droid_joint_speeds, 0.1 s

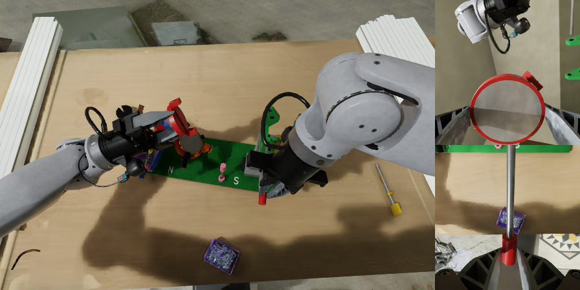R joints 39 -32 -23 -125 -143 19 -77, 243 -84 266, -19 31 -93, -21 -94 -26, 14. L joints 15 -19 14 -103 38 -33 58, 386 79 326, 17 -91 38, 17 -35 -92, 65. Camera 101 15 757, 46 -2 -89, -5 -100 0

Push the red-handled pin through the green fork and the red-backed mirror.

[0.00, 0.00, 0.00, 0.00, 0.00, 0.00, 0.00, 1.00, -0.14, -0.21, 0.04, 0.12, -0.54, -0.08, -0.53, 0.70]
